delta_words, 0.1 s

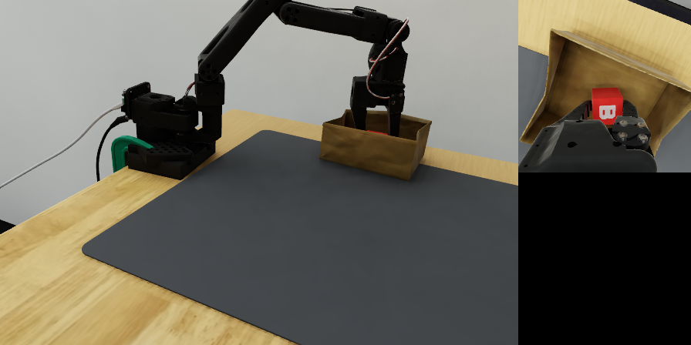R 175 233 600, 1 100 0, 99 -1 -11, 30. Camera 262, 2 44 90, 100 -5 0

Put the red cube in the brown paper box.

R tipaway 0 open 15
